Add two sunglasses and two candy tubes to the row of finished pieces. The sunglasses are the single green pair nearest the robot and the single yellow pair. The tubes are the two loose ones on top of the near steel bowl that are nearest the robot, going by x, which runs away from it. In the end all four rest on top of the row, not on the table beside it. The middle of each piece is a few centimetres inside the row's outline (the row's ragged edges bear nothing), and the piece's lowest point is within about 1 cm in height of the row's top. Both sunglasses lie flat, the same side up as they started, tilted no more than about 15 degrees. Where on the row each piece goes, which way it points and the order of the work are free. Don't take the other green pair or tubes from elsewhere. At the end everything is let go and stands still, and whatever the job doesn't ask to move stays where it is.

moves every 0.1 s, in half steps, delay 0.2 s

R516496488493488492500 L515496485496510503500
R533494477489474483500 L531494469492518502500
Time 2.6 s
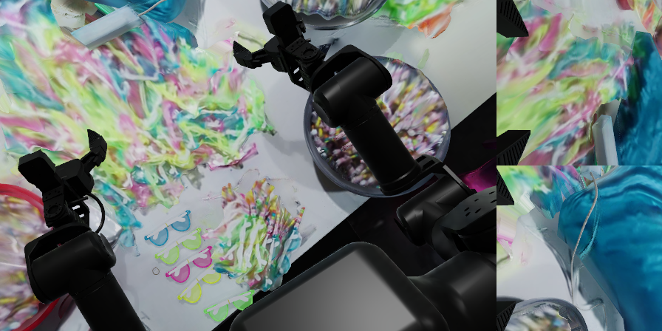C580 R497736368450561562577499563108e577692260 L394738304467560573591500541108e456696182

R546482479487460474500 L551492444483536506500
R548484471482452467500 L573490430479554509500e414466407
R551480478481450464500 L570490427475560512500e398450412
R547482478481448464500 L569496428474560511500
R548486479482448463500 L565496435475560512500
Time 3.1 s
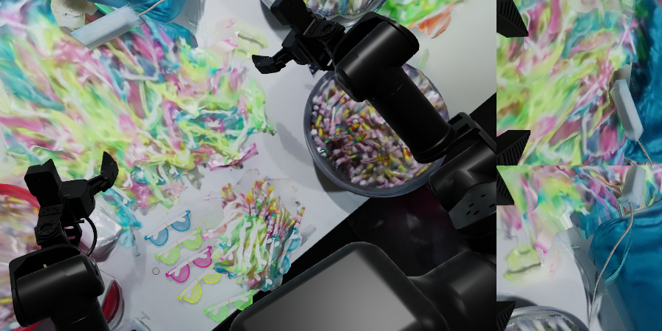C580 R505735360449579534553498585108e590683275 L406735292487568573599508510108e444691169

R549490477482448463500 L562500436475560512500
R553490474481448464500 L560500437475562512500
R557490472481450464500 L559498439475562512500
R574490456488464473487 L559500439475560512500
R587490438495478484487 L561502438475560512500
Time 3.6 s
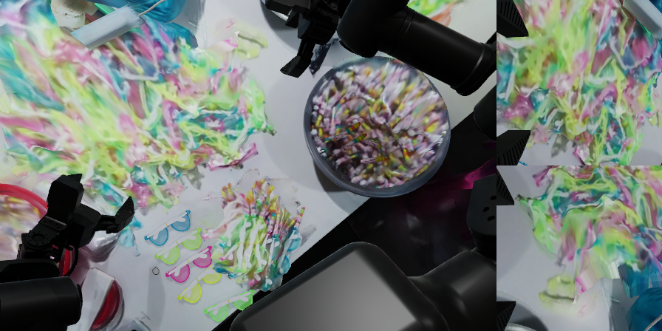C580 R517733350469595495507508599108e599659298 L423735275517583554588512454108e422675159

R597496414498490492479 L565504431475562512495
R601502403497496496485 L570504427475562512495
R603506399499498497481 L580508416479550509493
R602508398499500497486 L590512408484540505494
R602512394497500496481 L595518402490522501493
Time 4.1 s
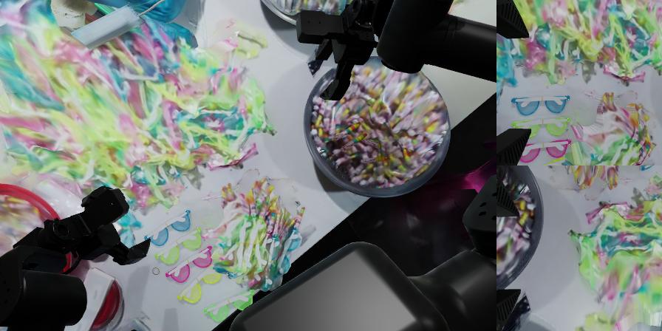C580 R539731332479597487495512599086e615643296 L439736257528594521550504414105e411663161

R604516393497498496486e515276506 L599522399496506500495
R605526396499496493485 L601526396498502499493
R609534398498500492490 L602530394499502497495
R578534413496500495494 L599540395497502496493
R560534433 L599546395495502497495
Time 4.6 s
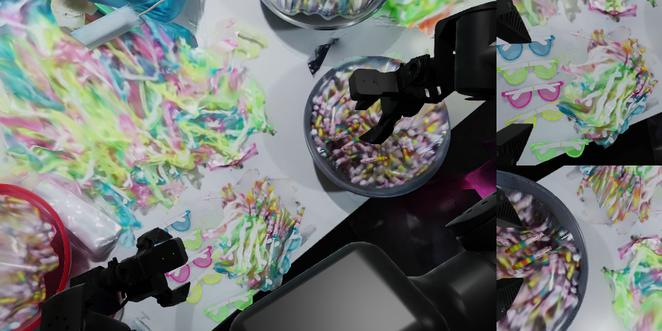C580 R561735307478597488494511599062e626607292 L462741234528595514539502408096e412660152

R533530457 L591556401
R519526474 L589564409
R505514491 L561570431
R502506496 L542570448
L518552476
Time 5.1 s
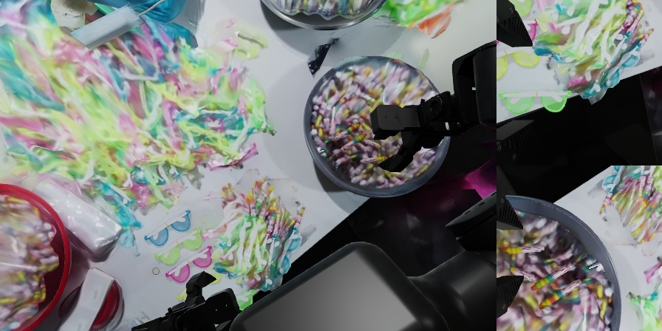C580 R571742295480597487494512599058e626603291 L485756210529595512538500408091e419662143

L510536485
L502518496
L500508496
hold
hold
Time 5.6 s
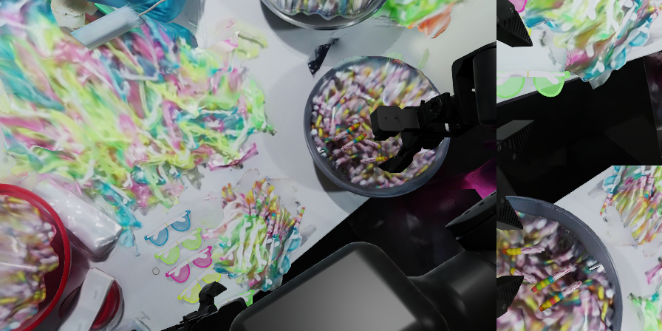C580 R571742295480597487494512599058e626603291 L487764207529595512538500408091e422666142

R504510497500496500464 L499512497500500500464
R503522495500492500464 L497522496500502500464
R500530491500494500472 L497530496500502500469
R500532491500498500489 L498534499500500500485
R501528494 L499530497
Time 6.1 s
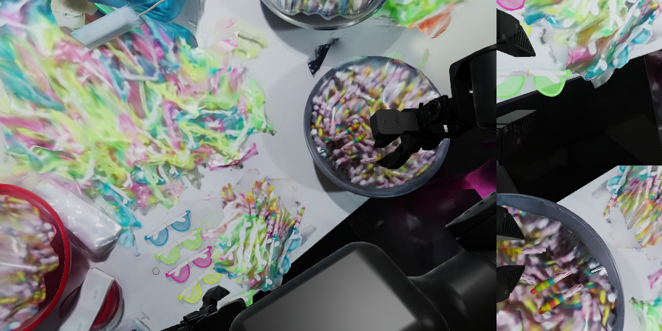C580 R571746294481597487490512599025e626607291 L487768207529595512537500407058e423666142

R502524496 L498524499
R501514498 L500514500
R499508497 L500508500
R498504499498500499477 L502504501500500500471
R500502500498500499477 L500504500500500500471
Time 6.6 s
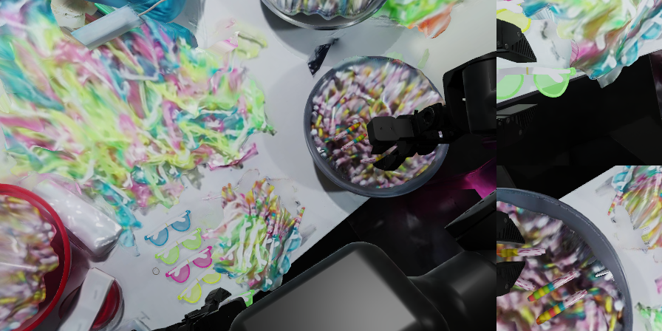C580 R572751294481597487490512599022e628612291 L487773207529595512537500407055e424668142

R500500500500500500485 L499502502500500500478
R500500500500500500491 L497502501500500500488
R501478498499500502491 L497486501500500500488
R501454498499498502491 L497468501500500500488
R501444503 L500436500
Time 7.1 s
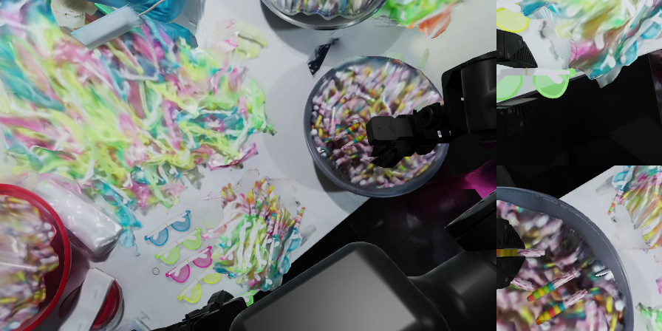C580 R572750294481597486490512599009e627612291 L487772207529595512537500407039e424668142

R499444502 L503414499
R498466499 L504426502
R498488499 L504448502
L500474500
L501490503
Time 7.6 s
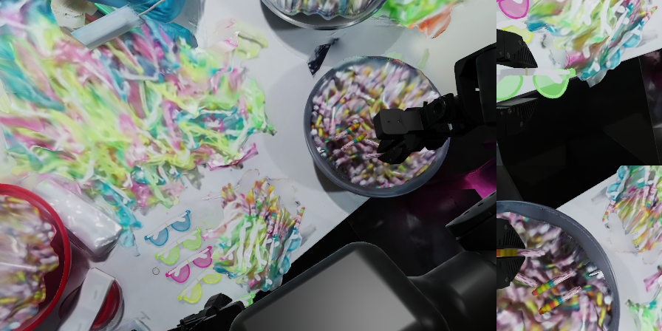C580 R572740294481597486489512599009e625600291 L487756207529595511537500407039e420662141

L498500499
hold
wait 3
R484500491500498500491
R467498484500494500491
R428496465499484502491
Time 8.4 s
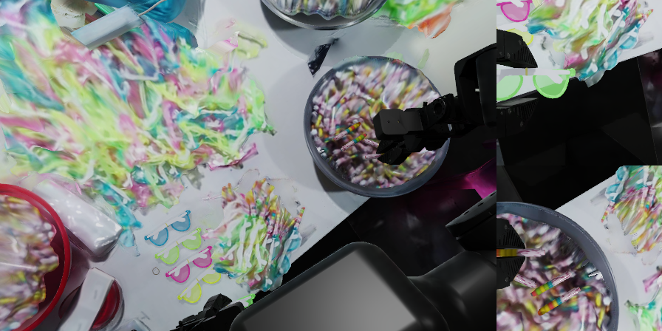C580 R571740293481597486489512599009e625602291 L487755207529595512537500407039e419661141

R401498452500476500491
R374496442500470504491
R365496442499466506491
R362498440498468508491
R351500434499466506491e404686504
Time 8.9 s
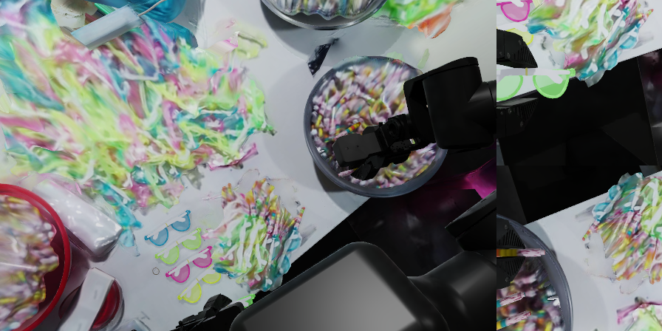C580 R551740282488598482467513594009e624630291 L487755207529595512537500407039e419661141

R350504432499468506491e369634535
R360508439502470505491e354596545
R386520451501482503491
R408528461499494502491
R433540468
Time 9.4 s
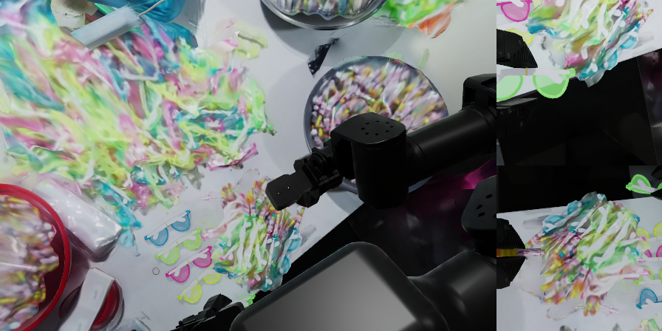C580 R522743269489597479448513585009e605664291 L487755207529595512537500407039e419661141

R453550477
R475552487
R491546491
R499534497
R500524496
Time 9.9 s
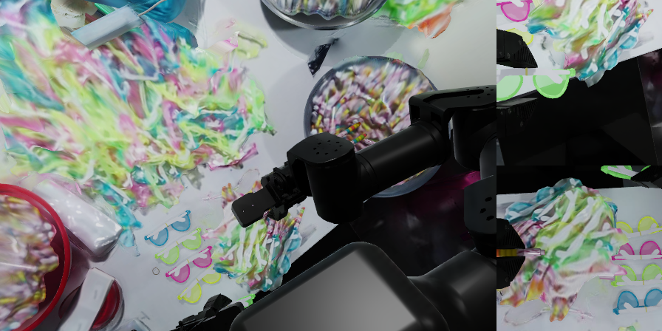C580 R509753263489597479447512584009e591674289 L487755207529595512537500407039e419661141

R499512497
R499504497
hold
hold
R498500499500500500514
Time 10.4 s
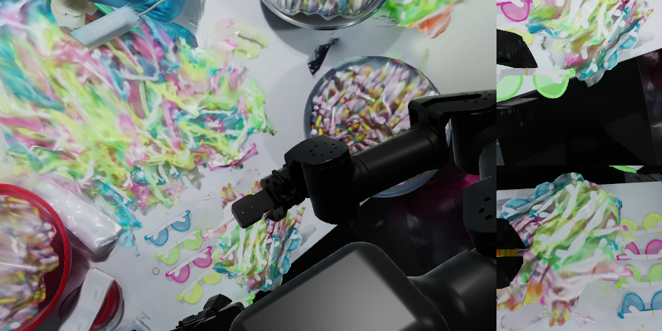C580 R509757263489597478447513584009e591675288 L487755207529595512537500407039e419661141

R498500499500500500511
R500498500500500500508
hold
R500480500
R501464503
R516436513502502501500 L501488514
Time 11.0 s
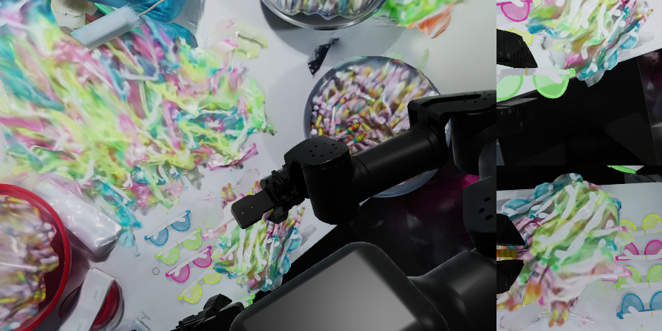C580 R509756262490597478447513584018e592674288 L487755207529595512537500407039e420662142

R532416525502506501500 L502474526500498500490
R565430545503520504500 L505458569502492501490
R588456560503534506500 L508450598502488501490
R613482560501546503500 L513452626505484498490
R614492558501550503500 L512464632504484500490
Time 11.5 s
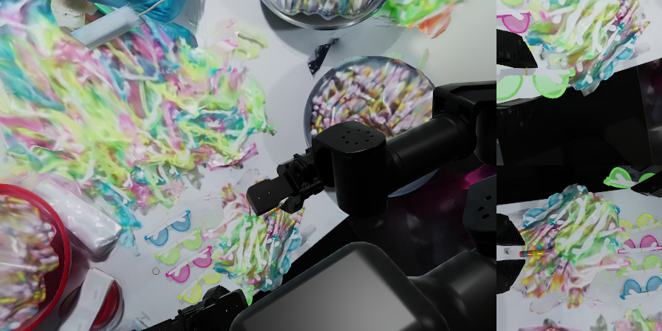C580 R521740271484597482458510590018e604668285 L487749217528595511542498409039e422669149

R615502556501552503511 L507480632502484501490
R618504556501556503511 L507490629502486501490
R625508559499558502516 L502504617504492502490e538540589
R628510561499558502512 L502516604e539530570
R621512558502552501510 L502536572
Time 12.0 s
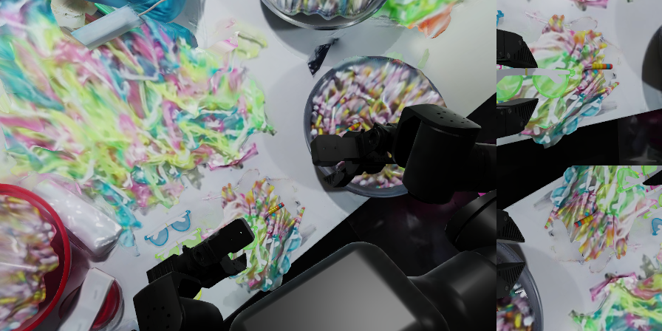C580 R546739287473596493501508600030e630662259 L490744249527595516553500415039e430685172

R610512553502544501505 L498544554
R590512545500534500500 L499546527
R573510538500526500500 L500544512
R546506525502514501500e504490477 L502532501
R533506516500508500500e504490489 L500520500
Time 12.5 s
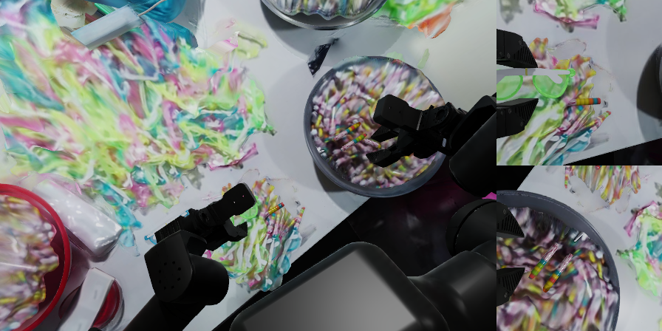C580 R568741299471596503533507594039e636658236 L490753260526595517553500415039e437689180

R517504507 L502508501
R507502504 Le512506495
Le509506496
hold
hold
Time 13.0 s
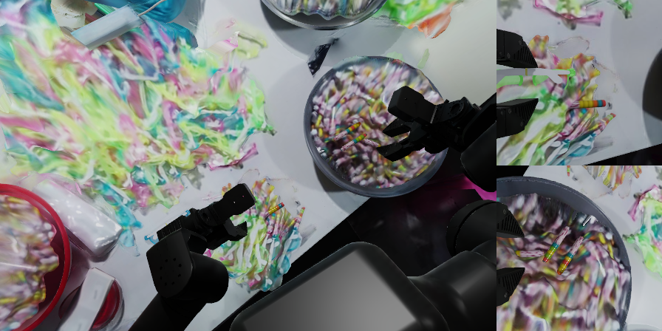C580 R573742302471596504538507592039e636658233 L490757260526595516553500415039e439690178

hold
R500510500502504501484 L502498501500498500514
R499520502502506501484 L502498501500498500512
R499530497500506500488 L502496501500500500510
R498534499500502500495 L502496501
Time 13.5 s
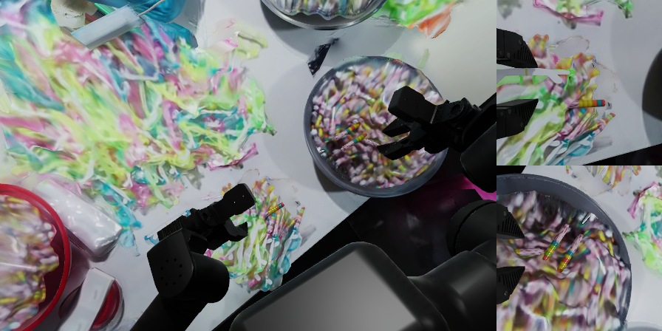C580 R574744302471595506540507591028e636658232 L490757260526595516554500416046e439690179

R497530496 L502476501
R499524497 L499456502
R499516497 L483432477503498499500
R499510497 L468416450
R501504498500500500476 L450450416502492501500
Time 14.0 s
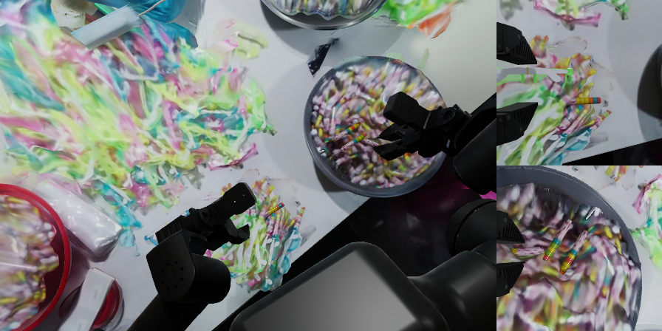C580 R573750302471595506541507591023e634660232 L489749258526595516554499416050e437688175

R500504500500500500476 L441488395502488501500e485466357
R500502500498502499485 L439524378496486498500e505454329
R500500500500500500492 L439538382498486499500
R500476500500500500492 L439554391498486499500
R502456496500500500492 L443566396498486499500
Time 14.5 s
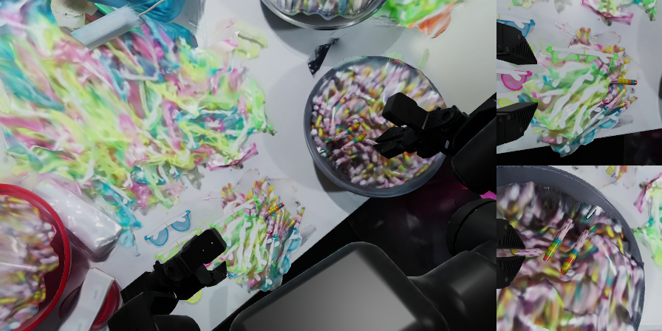C580 R573751302470595506541507591009e634660232 L474747233524595520562501421050e432678149

R500446500 L451568418496488503500
R501446498 L463564434496490503500
R500466500 L478546461
R500488500 L485534473
L494516490
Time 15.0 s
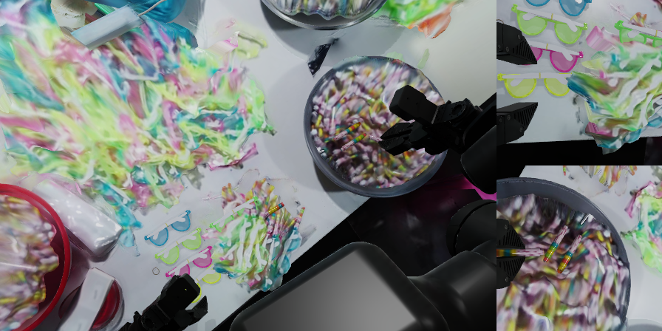C580 R573740302470595506541507591009e635658231 L464762216523595522569500427050e435666129

L497506496
L502500501
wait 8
R486500488500494500492 L497510501
R472500473500488500492 L496522503
R445500447500470500492 L496532500
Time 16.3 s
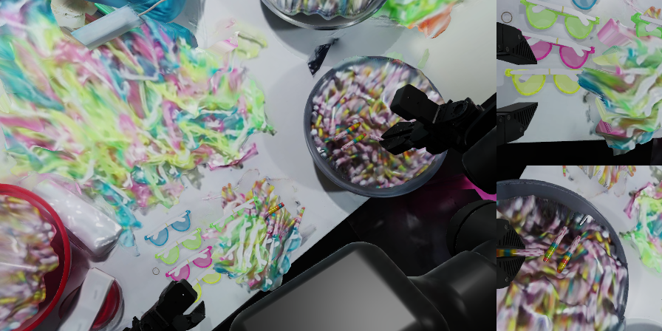C580 R572739301470595506540507591009e636657233 L464765215523595522569500427050e436665128

R424498426500454500492 L498534499
R417500418498446499492 L498530499
R421502420498444499492 L498524499
R421500427500442500492 L498516499
R421500427500442500492 L498510499
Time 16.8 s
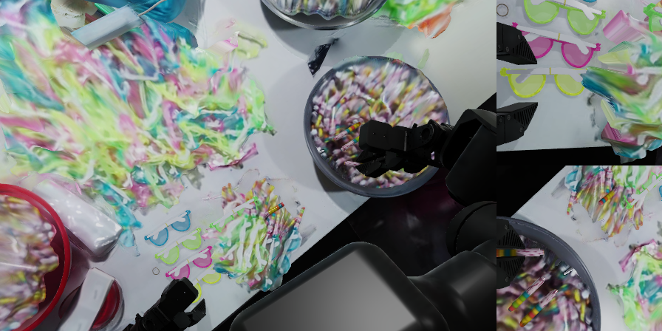C580 R555739284471596494504507600009e637654246 L463772215523595522569500427050e437668129

R420504426502442501492 L500504500500500500476
R415506426501442503492 L500504500500500500476
R410510423501448503492 L500502500500500500481
R404514422502454501492 L498502499500500500488
R403522419502472501492e384600541 L498484499500500500488
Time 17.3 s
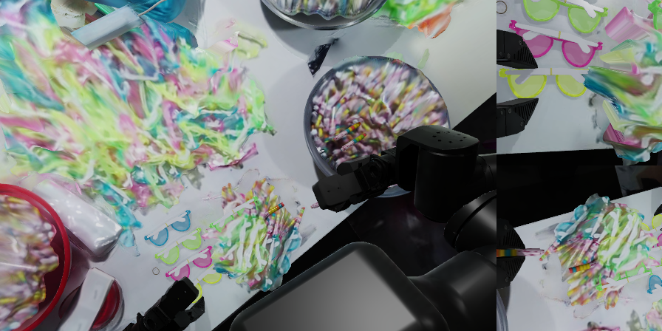C580 R538741267476595482461508592009e630656269 L463773215523595521569500427039e437668130

R405528420502484501492e381600517 L498468499500500500488
R426538434499492502492 L500438500
R451548457 L501416498
R475550479 L502426501
R487546491 L503448499
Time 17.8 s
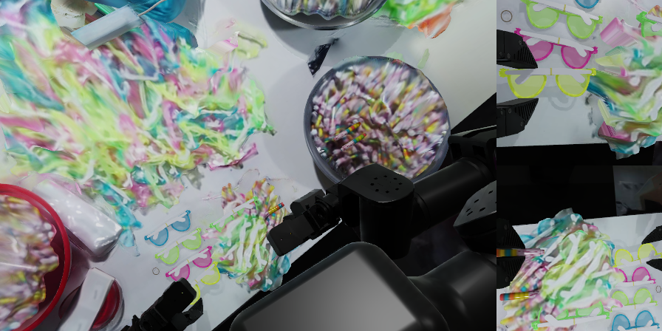C580 R518750249480596479447508584009e608676275 L463762215523595521569500427039e435665128

R497534496 L502476496
R499524497 L501492498
R498510499 L500502496
R500504500
hold
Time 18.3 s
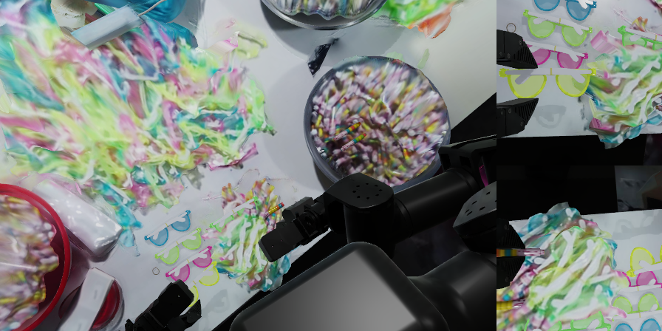C580 R517757248480596479447508584009e606679272 L463755215523595522569500427039e433661127

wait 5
R500500500500500500514
R500500500500500500511
R500498500500500500508
R500496500
R500480500 L509484509500502500490
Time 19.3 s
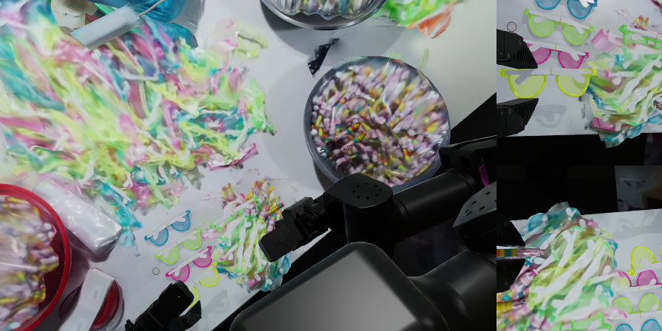C580 R517757248480596479447507584017e606679272 L463755215523595522569500427039e433661127

R499462502 L516470516500504500490
R508432518 L546452546502512501490
R522410535e521466532 L568444567500518500490
R546430571503500504519e569438520 L592450587504522497490
R566458591503500504519 L593466592505522498490
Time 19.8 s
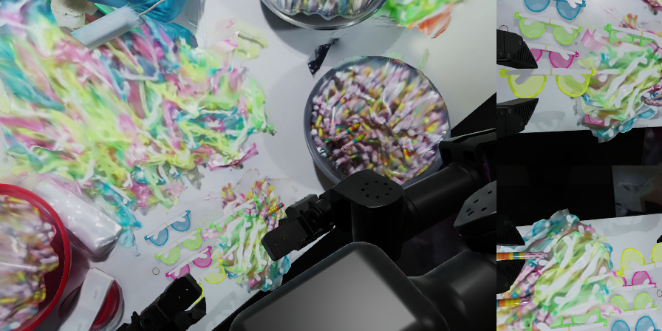C580 R520745250480596478446509584018e610673275 L471748221523596518564499423039e431668136

R578482595503502499532 L590490581504518497490
R569492586503502499524 L577510572503512499490
R552500563502502496525 L554534550
R537502545502502496515 L537548536
R516500520500502500508 L518550517e540522502
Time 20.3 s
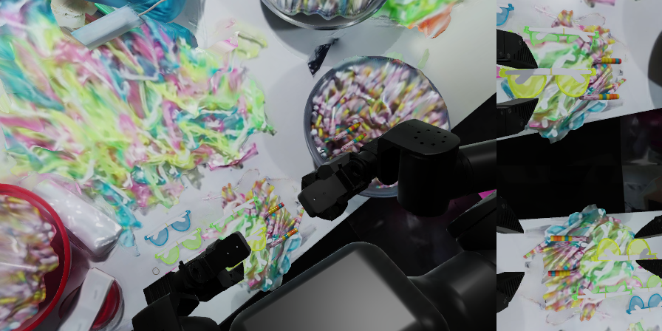C580 R534739270479595478446507584055e627656277 L490747240527595517554500416039e434685160

R509500509 L508546507e535514487
L501534498
L500520500
L502508501
hold
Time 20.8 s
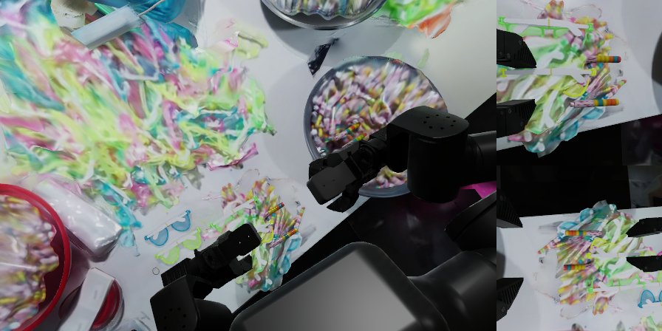C580 R537739272479595479447507584063e629651278 L493756242526595517553500415039e440689161

hold
hold
L502498501500500500514
L502498501500500500512
L500498500500500500510
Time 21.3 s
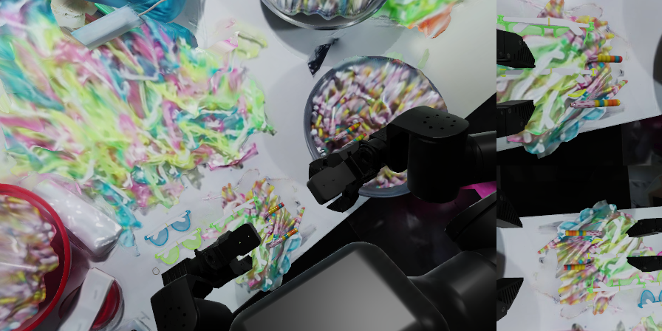C580 R537739272479595479447507584063e629651278 L493757242526595517554500416040e440689161

L499496502
L499478502
L498460504
L481426506
L464404503
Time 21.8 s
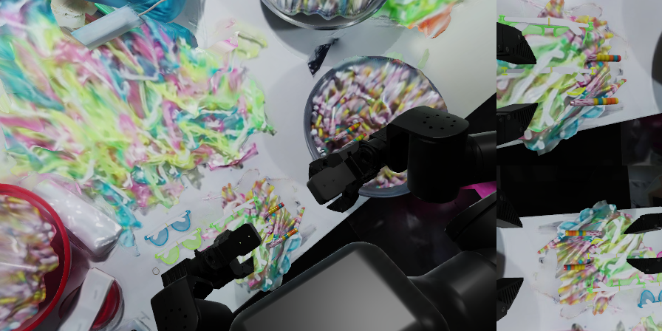C580 R537739272479595479447507584063e629651278 L493753242526595516554500416049e438688161

L435426510502500501511e460474494
L415460510502500501511e468470467
L421486507502498501513
L445494504502498501508
L476498503502500501505
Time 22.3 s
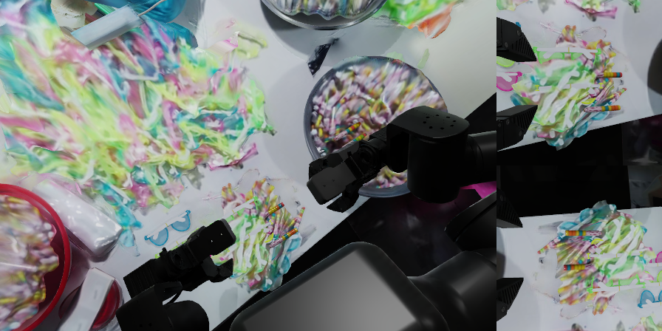C580 R537739272479595479447507584063e629651278 L478739242527595516553499415060e431683161

L490498501
hold
hold
hold
hold
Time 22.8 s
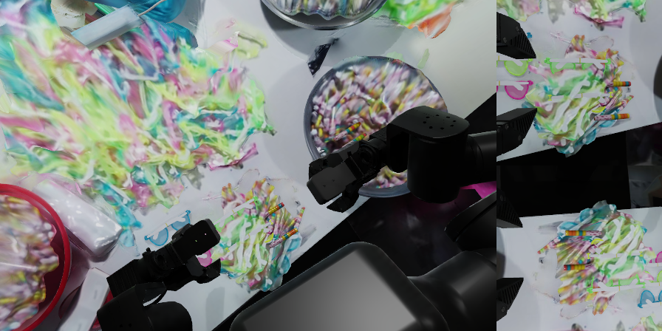C580 R537739272479595479447507584063e629651278 L475739243526595517553500415064e429681158

hold
hold
hold
hold
hold
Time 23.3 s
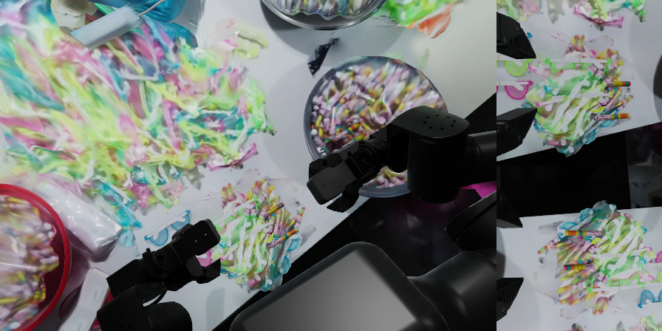C580 R537739272479595479447507584063e629651278 L475739243526595517553500415064e429681158

hold
hold
hold
hold
hold
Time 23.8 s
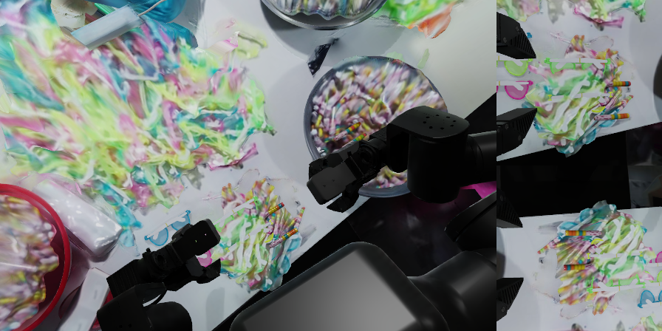C580 R537739272479595479447507584063e629651278 L475739243526595517553500415064e429681158

done
